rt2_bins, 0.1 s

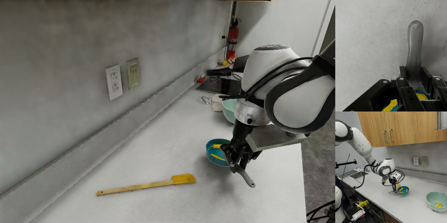R 491 65 57, 3 0 -100, 56 83 2, 27. Camera 367 553 482, 55 -69 -47, -78 -63 1

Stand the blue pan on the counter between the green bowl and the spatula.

0 138 123 128 128 128 129 255
